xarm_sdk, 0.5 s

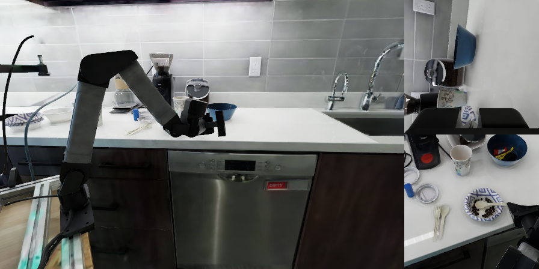R 457 121 48, 72 66 -20, -3 -27 -96, 0. Camera 52 -554 300, 51 78 -35, 83 -55 -1
arm.set_servo_cartesian([457.0, 121.5, 47.6, -102.0, -10.1, -45.2])
arm.set_gripper_position(2)

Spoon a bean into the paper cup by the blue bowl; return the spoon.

arm.set_servo_cartesian([467.1, 124.1, 56.9, -103.9, -14.4, -38.7])
arm.set_gripper_position(0)
